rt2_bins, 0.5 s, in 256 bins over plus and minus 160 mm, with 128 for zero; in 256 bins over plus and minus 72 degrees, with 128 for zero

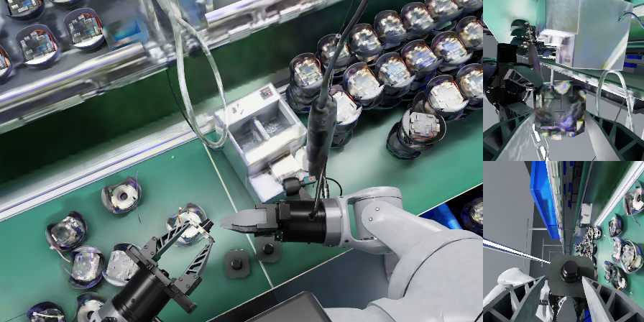R 217 -48 186, 41 91 0, 1 -1 -100, 33. L 221 2 185, 40 -92 0, 91 40 -7, 45. Camera 94 -15 802, 32 -15 -94, -43 -90 0

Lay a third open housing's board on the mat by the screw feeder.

0 130 134 127 128 128 128 153 128 128 128 128 128 128 146
